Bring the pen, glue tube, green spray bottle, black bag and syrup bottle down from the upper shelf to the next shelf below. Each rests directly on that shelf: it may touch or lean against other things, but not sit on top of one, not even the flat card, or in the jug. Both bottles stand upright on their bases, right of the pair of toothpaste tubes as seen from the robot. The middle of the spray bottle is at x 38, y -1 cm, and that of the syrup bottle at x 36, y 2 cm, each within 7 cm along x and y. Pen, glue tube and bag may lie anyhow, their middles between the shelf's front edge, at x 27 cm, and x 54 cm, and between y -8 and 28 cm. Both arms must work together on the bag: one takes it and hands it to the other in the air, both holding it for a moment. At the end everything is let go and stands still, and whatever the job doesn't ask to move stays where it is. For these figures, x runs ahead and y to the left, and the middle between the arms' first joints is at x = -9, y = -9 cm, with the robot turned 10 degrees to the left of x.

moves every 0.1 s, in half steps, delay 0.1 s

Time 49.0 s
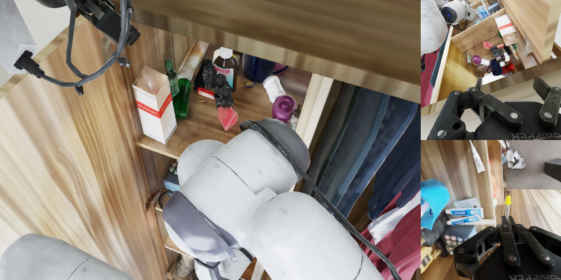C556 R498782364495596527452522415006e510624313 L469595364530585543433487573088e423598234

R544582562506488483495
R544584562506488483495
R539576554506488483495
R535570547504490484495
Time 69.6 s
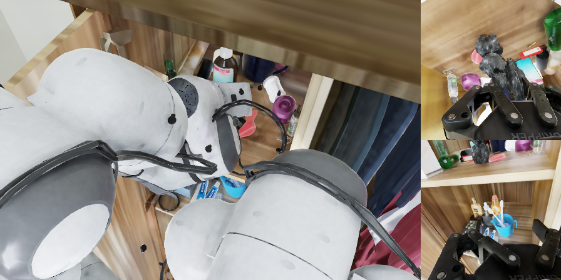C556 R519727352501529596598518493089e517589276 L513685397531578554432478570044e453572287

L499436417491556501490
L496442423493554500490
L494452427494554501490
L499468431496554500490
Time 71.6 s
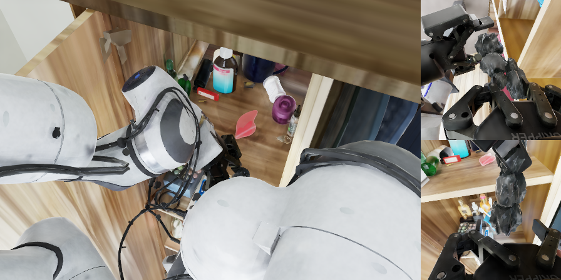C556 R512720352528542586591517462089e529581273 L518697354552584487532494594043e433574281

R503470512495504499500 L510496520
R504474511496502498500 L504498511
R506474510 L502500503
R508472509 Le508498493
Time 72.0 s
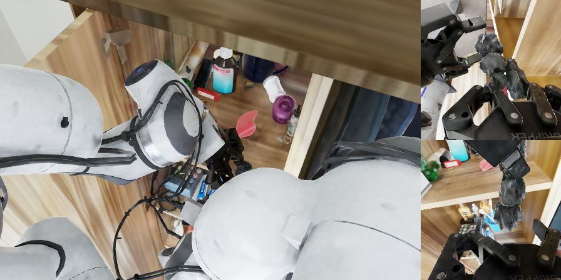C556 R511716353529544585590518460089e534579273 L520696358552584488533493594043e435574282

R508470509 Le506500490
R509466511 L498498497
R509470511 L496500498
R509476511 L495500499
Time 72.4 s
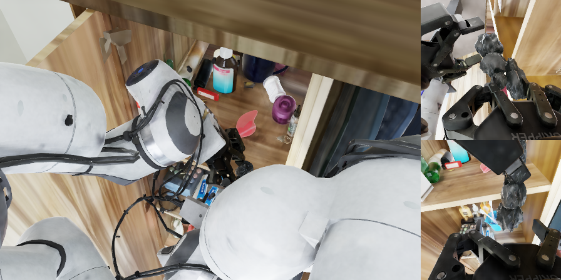C556 R511713353529545585590518460089e537577272 L520696357553584488533493594043e436573282

R509480511 L495500499
R510484513 L496500498
R508486514499500494500
R508486514499500494500
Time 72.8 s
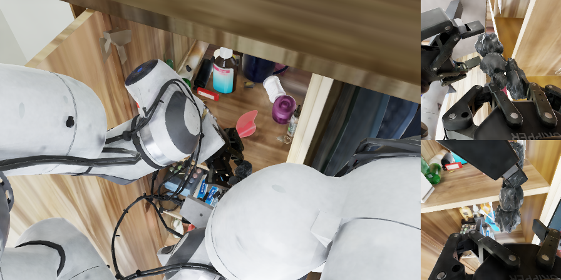C556 R512713353529545584590517460089e539577272 L520696358552584488533493594043e436573282

R505488513
R501490509
R498494504
R496498500
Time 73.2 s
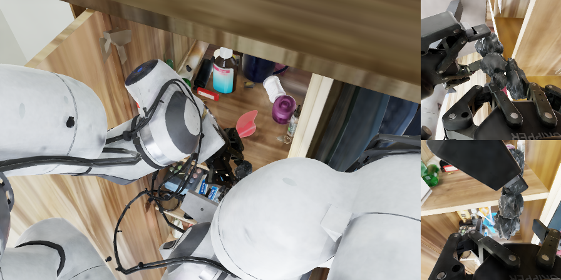C556 R513711354530545584590515459089e541576273 L520696358552584488533493594043e436573282

R495500499
R496502498
hold
hold
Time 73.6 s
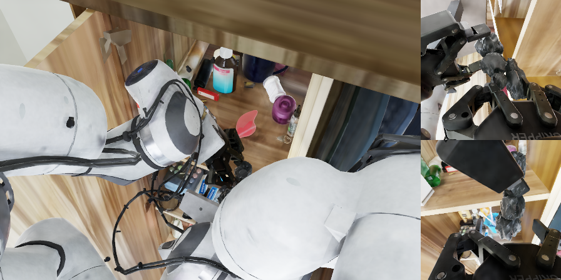C556 R512711354530545584590515460089e541576273 L519696357552584488533493594043e436573282

hold
R503504501
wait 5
R500502500500500500460
R498502501500500500460
R498502501500500500460
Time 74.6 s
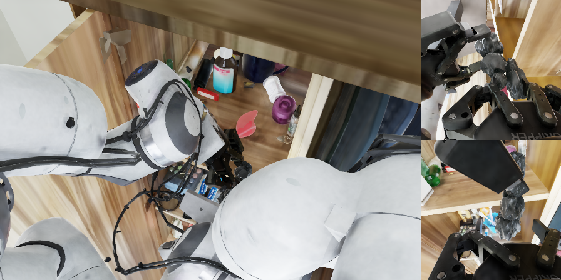C556 R512711354530545584590515460074e541576273 L519696357552584488533493594043e436573282

R498502501500500500460
R498502501500500500460
R498502501500500500460
R498502501500500500462
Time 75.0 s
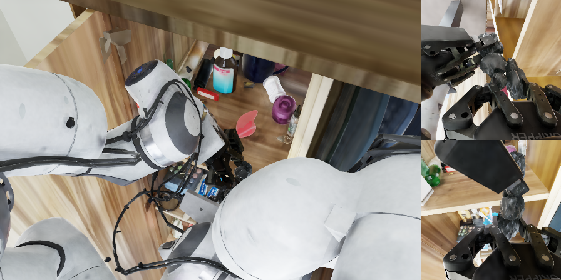C556 R513711354530545584590515459025e541576273 L519696357552584488533493594042e436573282

R495500503501500502475
R495500503501500502475
R495500503501500502475
R495500503
R495500503
R495500503
R495500503
R495500503
R495500503
R497500502
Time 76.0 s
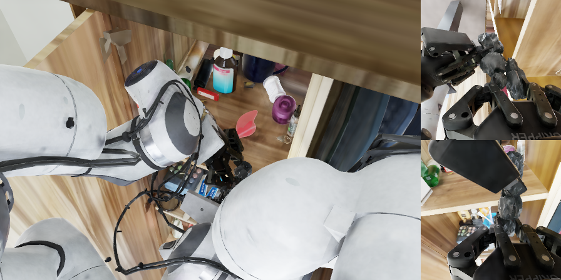C556 R513711354530545584590516459025e541576273 L519696357552584488533493594042e436573282

R497500502
R497500502
hold
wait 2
L502498499500500500540
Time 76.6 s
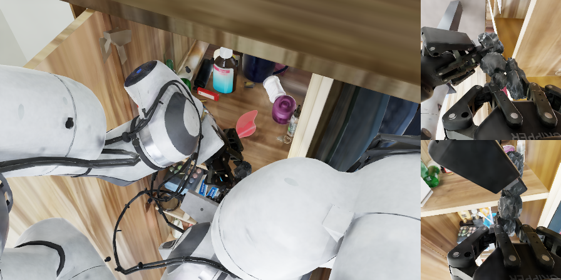C556 R513711354530545584590516459025e541576273 L519696357552584489533492594042e436573281

L502498499500500500540
L502498499500500500540
L500500500498500501537
R504504495 L497504499498500501523
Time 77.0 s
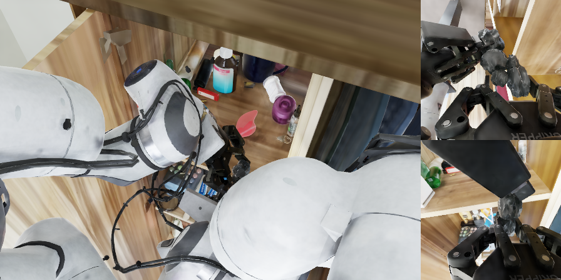C556 R511711355530544584590517459025e540576273 L520695357553584489533492594078e435574281

R506504494 L496508500498500501510
R506502494 L495508503
R504500495 L495506503
R504498495 L496506505
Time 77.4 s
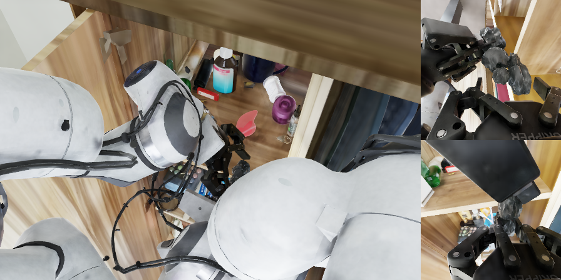C556 R512711355530545584590516459025e540577273 L520695357553584488533492594088e435574281

R504498495 L498504504
R504498495 L498504504
R502498496 L498504504
R501496497 L499504503
R500496500 L479490508499498503500
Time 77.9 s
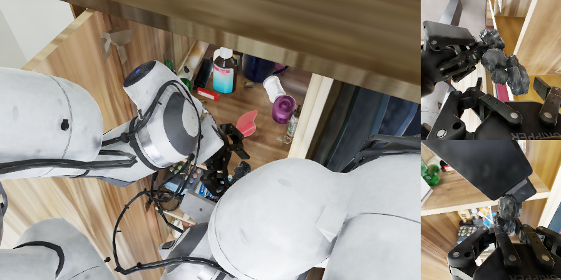C556 R512712354530545584590515459025e540577273 L520695357553584488532493594088e435574281

R500494500 L459476510500496504500
R499500498 L443450510502486511500
R498504497 L440424508504478514500
R498506497 L453418503507476512500
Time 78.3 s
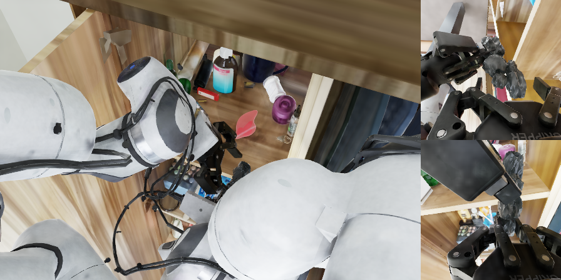C556 R512712354530545584590515459025e540577273 L515694358551586489529495596088e434574277

R497510495 L455408494508472514500
R497514495 L452410489509468518500
R497514495 L455428487509470518500
R497516495 L453426488511470519500
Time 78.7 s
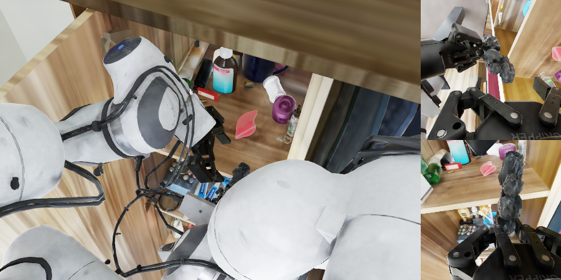C556 R512712353530545584590515460025e539577273 L509680359545589497514496599088e430579260

R499520494500500500490 L449424489511470519500
R499522494 L447420490511468519500
R500524496 L444412492512470516500
R498524497500500500490 L446404495514474515500
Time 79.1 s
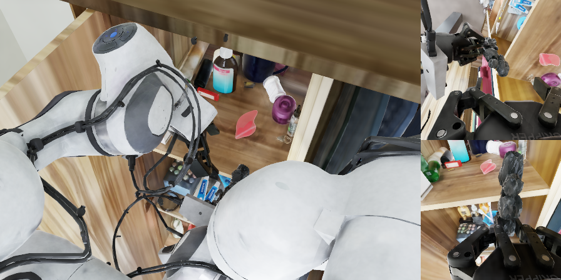C556 R512713352529546584591514460025e539577273 L503670357539592505500495600088e430586246

R497524495 L445398498514476515500
R497522495 L446396499513478513500
R495522496499500503490 L447396501513480513500
R497522495 L447398501513480511500
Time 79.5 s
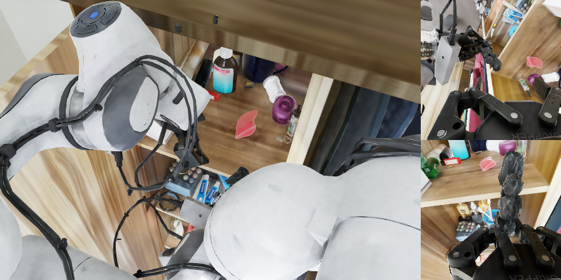C556 R512715351529546584591514461025e538577273 L498658356535593511492491599088e430592236

R496520498 L459424501511484510500
R499518498500500500490 L459424501512486509500
R498520497 L456420501512488509500
R497522495498500501490 L452408501512486509500
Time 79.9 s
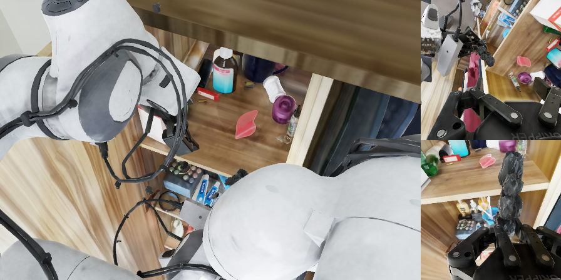C556 R512716351529548583591514461025e537577273 L493645356533593517486487598088e432597231

R498520497 L459422501511488510500
R498520497498500501490 L456418501511488507500
R500520496 L456416501511488507500
R499520494498498501490 L453414500513488506500
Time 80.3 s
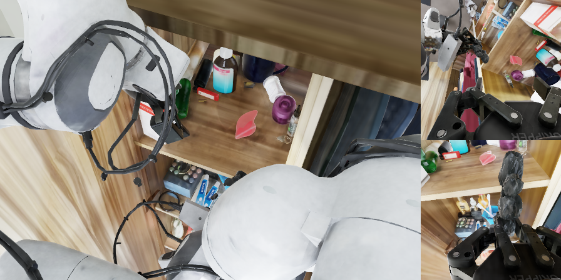C556 R511717350528549583591513461025e537577273 L489635356531592522483483597088e433599228

R499520494 L451406499512488504500
R498522492497496499490 L448402498512490504500e497512490
R499520494 L451408499512490504500e496508493
R499520494497496499490 L451406499512490504500
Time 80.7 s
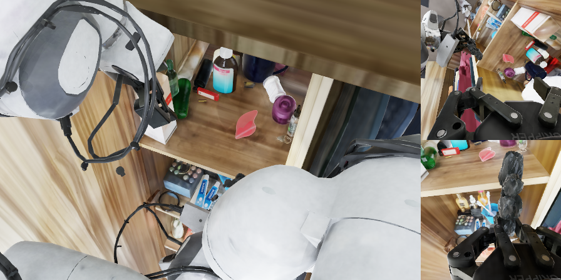C556 R511718348527551582592512462025e537577273 L483621356530591528480478595088e433600227

R499520494496496500490 L452406498511490503500
R497520495 L452402498511488503500
R499516498 L460424498509490504500
R499516498497498499490 L458424500510490506500
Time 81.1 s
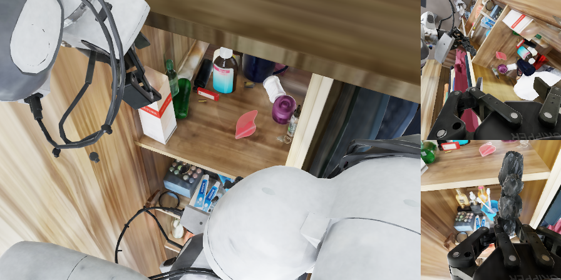C556 R511720347526552581592512463025e537577273 L479610355531589532478474594088e433601227

R500516496497496499490 L456420501510488506500
R500518496495496499490 L452410501510488506500
R501516497 L457424502508488505500
R501516495495496499490 L468448505505490504500
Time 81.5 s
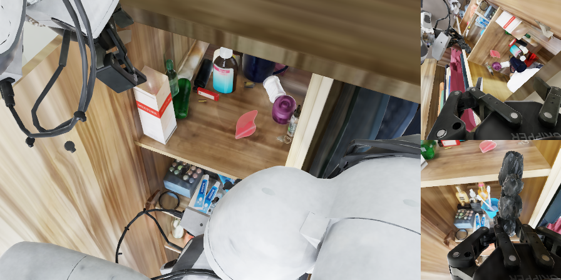C556 R511721346525554581593511464025e537577273 L475600354531588537476470592088e433601227

R500516493493494500490 L479474508501492506500
R501518490492494498490 L484488512500492507500
R503518489489494497490 L487494513500492507500
R504516488489494497490 L487494513500494507500
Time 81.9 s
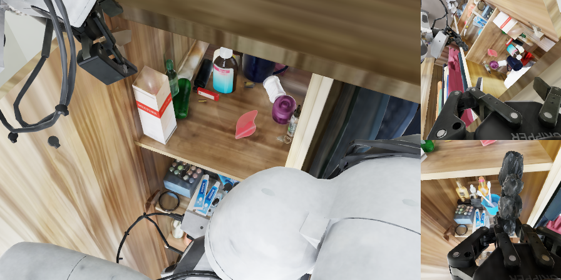C556 R510723343523557579594510466025e537577273 L473596353531587539475468591088e433601227

R504516488487492498490 L487494513500494507500
R504514488487492498490 L491492512499494505500
R507512489486492499490 L496492509
R508518474476486498490 L499494505
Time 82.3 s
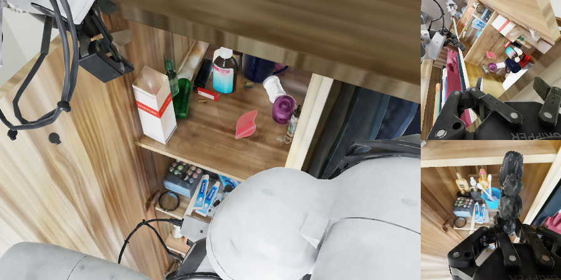C556 R510726341520561577595507470025e537577273 L471595354528587539473468591088e433600227

R509524460467482499490
R509524448460478498490
R511522444457476498490
R510520443456474501490
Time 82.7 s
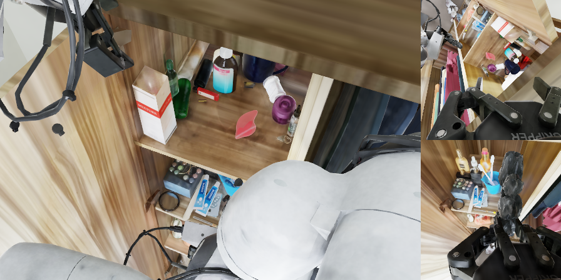C556 R509731333514573567598501478025e540577274 L471595355527588539473468591088e434598228

R510520443456474501490
R509524445456474501490
R509528448456474501490
R506544455456476501490
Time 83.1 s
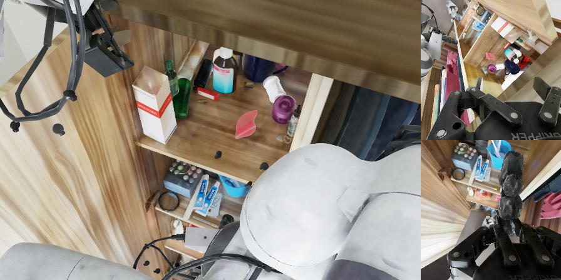C556 R509736323505587549600498493025e544576276 L471595355527588539473468591088e434598228

R504558460456480501490
R501582483461488500490
R495604508467496499490
R490616522471504499490
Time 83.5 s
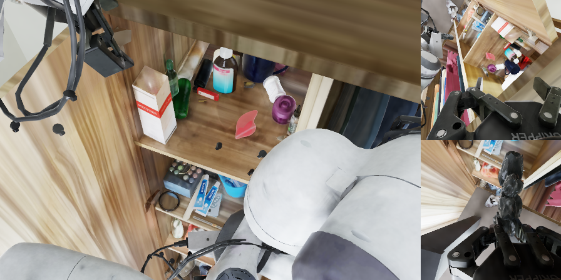C556 R509741316496596529600502506025e538580283 L471595355527588539473468591088e434598228

R483624534477512500490
R480624540483518503490
R478618546489524504490
R483588538493520504490
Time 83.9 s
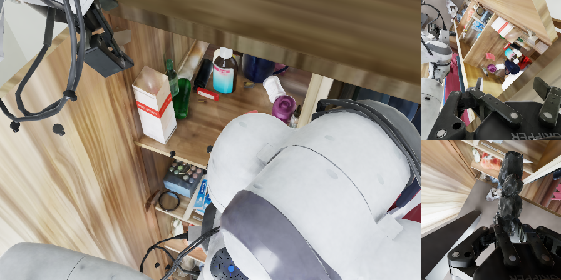C556 R507754320497597523600503503025e528589295 L471595355527588539473468591088e434599228

R483580545499522505490
R480576552504524507490
R476580561508528509490
R483568545504524507490
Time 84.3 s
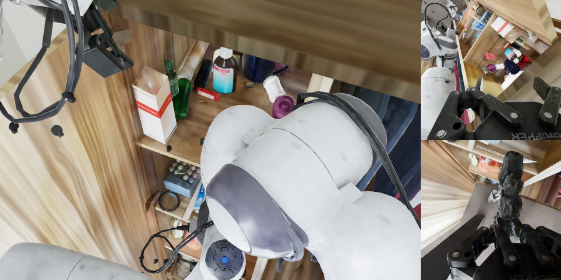C556 R505764328497597524600505493025e525598305 L471594355527588539473468591088e434599228

R486574548504526507490 L501504502
R491578555508528505490 L501504502
R491584566510530506490 L501504502
R493572546508524505490
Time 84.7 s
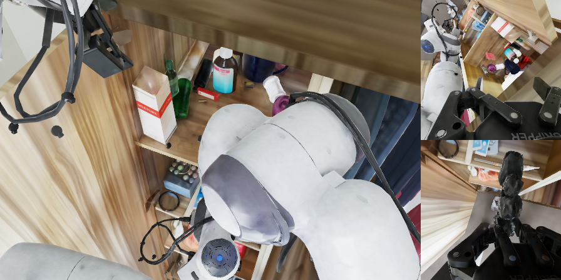C556 R504772338498595531598508482025e524605312 L471595355527588539473468591088e434599228

R498574548509526504490
R505574555513528502490
R507578566516532500490
R517578571519534496490e467578527
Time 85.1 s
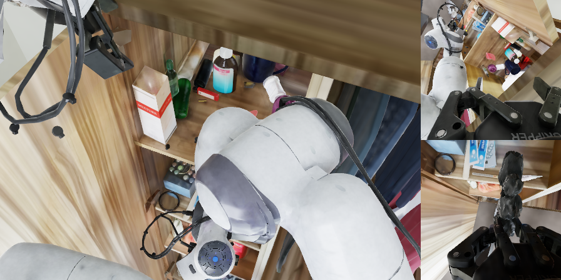C556 R504779347500592539596511474025e521613316 L471595355527588539473468591088e434599228

R528578574521536492490
R534572568520532490490
R540566567525530487490
R544562567526530485490
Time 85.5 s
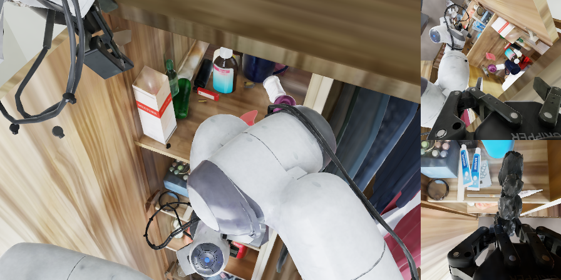C556 R507785358508588548592511464025e519620318 L471595355527588539473468591088e434599228

R542554554523526484490
R549548555524524481490
R558544559526522477490
R554538547523518479490
